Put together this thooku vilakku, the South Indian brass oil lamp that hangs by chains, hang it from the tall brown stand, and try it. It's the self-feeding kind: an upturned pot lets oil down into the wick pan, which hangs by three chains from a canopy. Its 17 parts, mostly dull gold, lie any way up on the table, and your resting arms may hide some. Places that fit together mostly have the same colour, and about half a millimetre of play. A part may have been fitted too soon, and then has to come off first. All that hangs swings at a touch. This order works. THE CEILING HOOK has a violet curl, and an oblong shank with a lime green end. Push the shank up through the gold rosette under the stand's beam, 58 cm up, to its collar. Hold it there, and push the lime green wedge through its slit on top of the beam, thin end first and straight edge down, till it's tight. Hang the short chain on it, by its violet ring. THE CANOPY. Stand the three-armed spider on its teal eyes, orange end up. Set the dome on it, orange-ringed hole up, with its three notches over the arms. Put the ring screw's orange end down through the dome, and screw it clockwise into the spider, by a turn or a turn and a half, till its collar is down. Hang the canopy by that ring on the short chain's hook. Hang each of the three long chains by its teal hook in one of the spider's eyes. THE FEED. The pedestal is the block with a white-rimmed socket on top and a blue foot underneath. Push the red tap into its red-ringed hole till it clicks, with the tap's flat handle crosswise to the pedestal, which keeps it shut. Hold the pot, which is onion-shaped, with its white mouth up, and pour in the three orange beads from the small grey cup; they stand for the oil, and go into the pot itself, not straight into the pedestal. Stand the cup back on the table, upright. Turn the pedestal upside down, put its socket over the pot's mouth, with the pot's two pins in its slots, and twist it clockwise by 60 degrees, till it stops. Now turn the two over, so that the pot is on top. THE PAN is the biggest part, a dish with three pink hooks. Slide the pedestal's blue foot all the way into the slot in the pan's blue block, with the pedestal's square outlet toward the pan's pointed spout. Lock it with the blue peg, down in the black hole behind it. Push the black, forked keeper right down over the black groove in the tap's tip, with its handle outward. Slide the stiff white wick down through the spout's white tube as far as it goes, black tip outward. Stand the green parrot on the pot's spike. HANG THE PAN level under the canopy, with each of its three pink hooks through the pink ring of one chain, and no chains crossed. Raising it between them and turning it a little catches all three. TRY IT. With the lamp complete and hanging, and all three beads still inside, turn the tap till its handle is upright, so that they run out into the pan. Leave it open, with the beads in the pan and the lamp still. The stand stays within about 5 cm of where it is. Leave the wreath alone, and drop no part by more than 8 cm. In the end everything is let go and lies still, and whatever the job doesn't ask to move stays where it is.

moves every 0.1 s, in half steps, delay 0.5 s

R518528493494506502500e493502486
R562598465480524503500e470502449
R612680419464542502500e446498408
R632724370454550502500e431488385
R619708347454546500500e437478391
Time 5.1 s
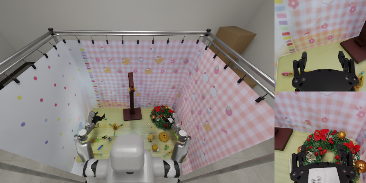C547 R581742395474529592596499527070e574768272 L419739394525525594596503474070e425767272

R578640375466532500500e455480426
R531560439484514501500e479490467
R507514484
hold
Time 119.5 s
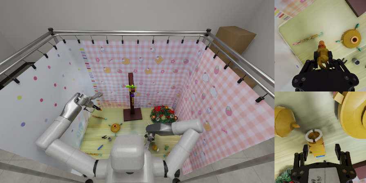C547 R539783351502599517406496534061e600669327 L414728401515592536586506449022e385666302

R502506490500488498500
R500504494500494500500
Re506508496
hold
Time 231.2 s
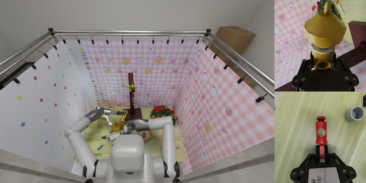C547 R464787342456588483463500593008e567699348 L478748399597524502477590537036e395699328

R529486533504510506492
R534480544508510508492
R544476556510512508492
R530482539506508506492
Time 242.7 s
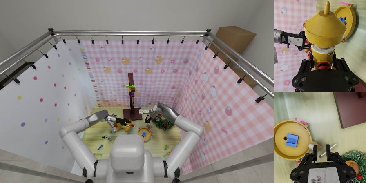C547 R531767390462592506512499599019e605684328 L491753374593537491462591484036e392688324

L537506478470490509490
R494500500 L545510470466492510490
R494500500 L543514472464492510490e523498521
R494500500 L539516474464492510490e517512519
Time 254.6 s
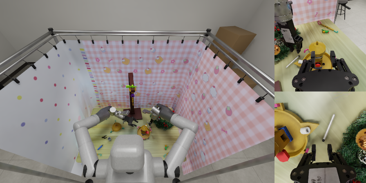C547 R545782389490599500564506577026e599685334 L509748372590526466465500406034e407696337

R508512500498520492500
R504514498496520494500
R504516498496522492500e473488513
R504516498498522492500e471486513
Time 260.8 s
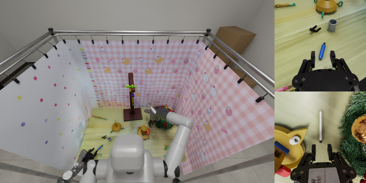C547 R547787390500600500585500553026e590680338 L413780323539541582590500457034e429722209

L502524502
L502520502e506522508
L502516502e506520506
L500514502
L500514500
L502514500
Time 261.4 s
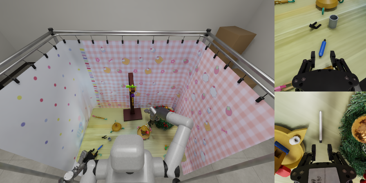C547 R547787390500600500585500553026e590680338 L413785322539541582590500457034e429724210

L502512500
L502508502
hold
hold
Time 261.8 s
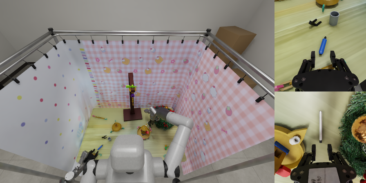C547 R547787390500600500585500553026e590680338 L413788323539541583590500457034e430726211

hold
hold
R498500500500500500494
R500500500500500500494
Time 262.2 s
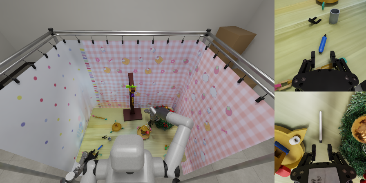C547 R547787390500600500585500553026e590680338 L413790323539541582590500457034e430727211

R500500500500500500495
hold
hold
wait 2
R498518500500500498500 L505506514500506500500
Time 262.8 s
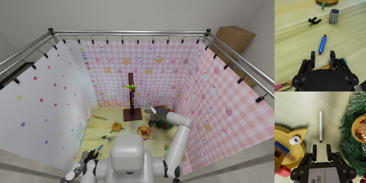C547 R547787390500600500585500553021e590680338 L413790323539541582590500457034e430728211

R498534498502502496500 L513512529498512500500
R496542494 L516514535498510498500
R496540494 L517514531500506498500
R498538498 L517514529
R498536498e502534506 L517512527
R496522498e504526502 L509506516
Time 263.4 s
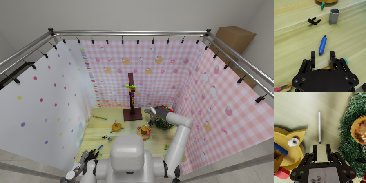C547 R547789390501600501585499552020e590681338 L414791325541541581589500455034e428729212

R496508496 L504502506
R500502498500500500480 L500500500500500500472
R500502498500500500480 L500500500500500500472
R500500498500500500490 L500500500500500500483
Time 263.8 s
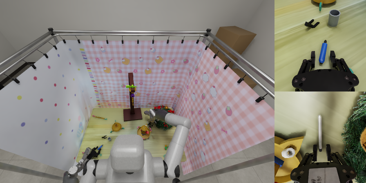C547 R547796390502600501585498552020e589685340 L417794331544541580587499452034e424733216

R500500498500500500494 L500500500500500500494
R500500500500500500494 L500500500500500500494
R500500500500500500494 L500500500500500500494
R500466500 L500466500
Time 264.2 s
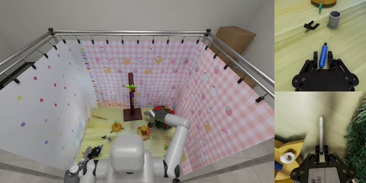C547 R547798390502600501585498552008e589687340 L418795332545541580587499451018e424734216

R500430500 L500430500
R500444508 L500448498
R498478508 L500484496
hold
hold
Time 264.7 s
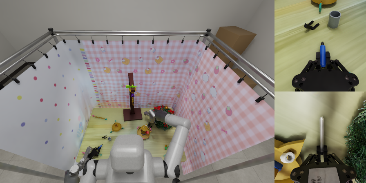C547 R547797389502600500585498552006e589687340 L418794332545541580587499452012e424734216

hold
hold
hold
R496490504508488498494
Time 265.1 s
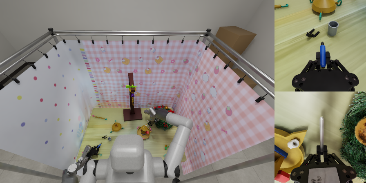C547 R547789389502600501585498552006e591682338 L418786332545541580587500451012e424730214

R492480508518474499494
R484476507520468501494
R486476505520468499494
R486476505520468499494
R486476505520468499494
R490476508518468499494
R494478506518468499494
R498480508518468499494
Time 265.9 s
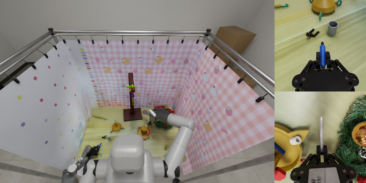C547 R546786391503599513574489566006e594681336 L418786332545541580587499451012e424730214

R498482506516468497494
R500482508514468497494
R502482508514466497494e527502477
R506482508514466497494e533510473
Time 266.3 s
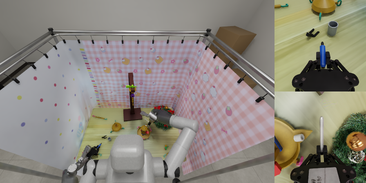C547 R544781393499596528556477579006e598678332 L418786332545541580587499451012e424730214

R502482506514466499494
R502482508514466497494
R506484508512468495494
R506484508512468493494e525514477
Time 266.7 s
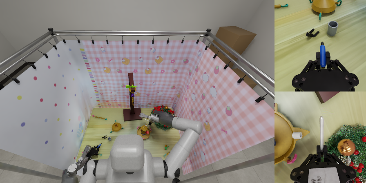C547 R543777395493592539535466587006e602676328 L418786332545541580587499451012e424730214

R506484510514466493494e529524475
R498486508512466497494
R500488506512468495494
R504486510512468491494
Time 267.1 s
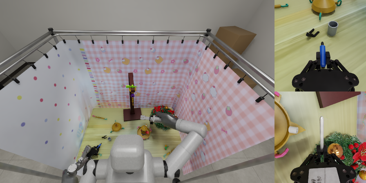C547 R543774397485588545514457589006e606676324 L418786332545541580587499451012e424730214

R504488510512468491494e519520485
R501486512512468491494e521530483
R500490508512468493494
R498492510512468491494
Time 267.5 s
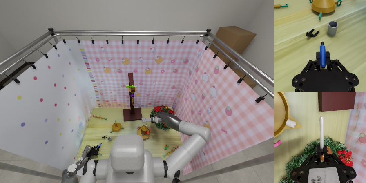C547 R543770399476584549486447584006e611678319 L418786332545541580587499451012e424730214

R500496510513470487494
R499498512515470485494e506520500
R494502510515468485494e506526502
R496510510515472485494
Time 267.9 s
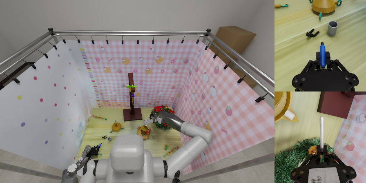C547 R543767401469581550462441571006e614680316 L418786332545541580587499451012e424730214

R495514512515474483494
R492520510515472479494
R490524510515472477494e491516518
R490524508513476479494e493522516
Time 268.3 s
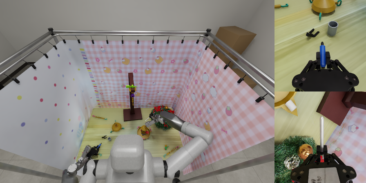C547 R542766403465579551441439553006e614681316 L418786332545541580587499451012e424730214

R490522506513482485494
R490518504511486486494
R490514500504490490494
R490512500504490492494
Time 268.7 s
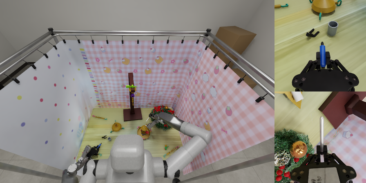C547 R542768406465577553424443533006e613682318 L418786332545541580587499451012e424730214

R494514504506488490494e498516506
R494516504507488488494e498520508
R494514504506490490494
R496512502504492492494
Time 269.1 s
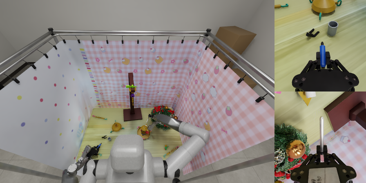C547 R541772408468576556415450519006e612685320 L418786332545541580587499451012e424730214

R494506500502496496494
R494504500
R496504498
R496504498
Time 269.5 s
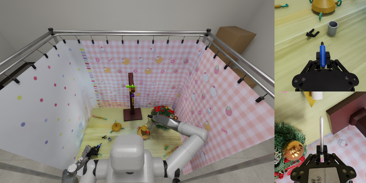C547 R540774408469576557411456510006e612687321 L418786332545541580587499451012e424730214

R496504498
R496502498
hold
hold
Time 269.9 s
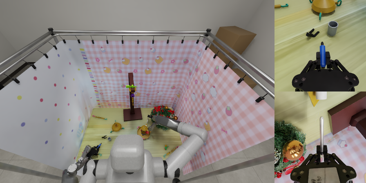C547 R540774409469575558410457508006e611687322 L418786332545541580587499451012e424730214

hold
R498504494
R496508490
R497510488
R498508490
R498508490
R499508488e508514494
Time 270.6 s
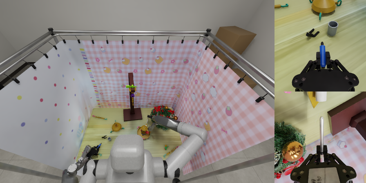C547 R540775408469575558410458507006e611687322 L418786332545541580587499451012e424730214

R500506490e508516492
R502500496
R504498500
R504498502
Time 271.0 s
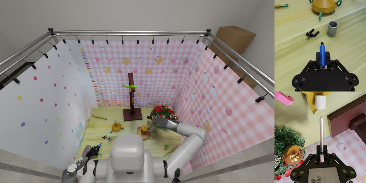C547 R538776406469575558410458507006e611688322 L418786332545541580587499451012e424730214

R504498502
R504498502
hold
hold
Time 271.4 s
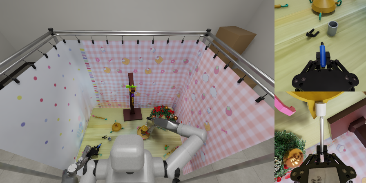C547 R538777405469576558409458507006e612689322 L418786332545541580587499451012e424730214

hold
hold
R498502496
R496504490
R497508486
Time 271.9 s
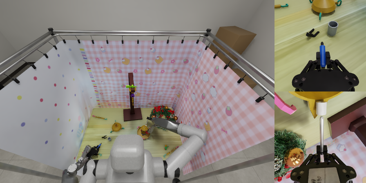C547 R538777405469576558410458507006e612690321 L418786332545541580587499451012e424730214

R497512484
R495516478
R491518472
R489520468
R489520469
R489520469
R491522470
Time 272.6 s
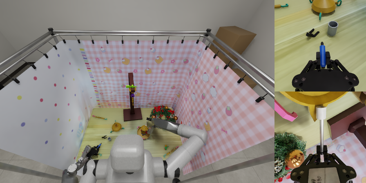C547 R538778403469575558410458507006e613690321 L418786332545541580587499451012e424730214

R495516478e504516494
R499512486e506514494
R499512486
R497512484
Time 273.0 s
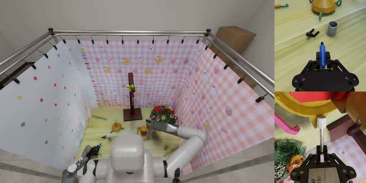C547 R536781398469575559410457507006e613691320 L418786332545541580587499451012e424730214

R495514482
R497514482
R497512486
R499510488
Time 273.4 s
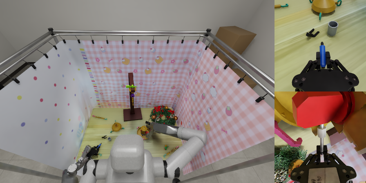C547 R535783395469575559410457507006e614693320 L418786332545541580587499451012e424730214

R500506492
R500506494
R500504496
R500504496
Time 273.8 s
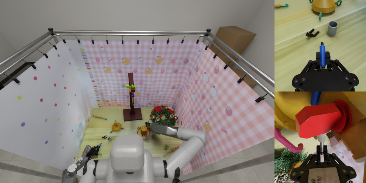C547 R534784393469575559410457507006e614694320 L418786332545541580587499451012e424730214

R500504496
R500504496
R500504496
R500504498498498500514
R500504498498498500509
R500500500500500500506
R498494504
R498496502
R498496504
